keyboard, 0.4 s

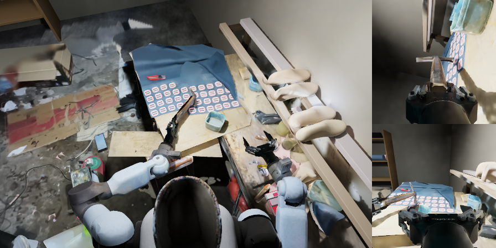R 310 935 462, -30 25 92, 95 -1 31, 103. L -53 1078 629, 26 7 96, 19 97 -12, 40. Camera 1171, 0 88 48, 100 0 0

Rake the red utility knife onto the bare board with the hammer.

L> a78 r10 w57 q6 x40
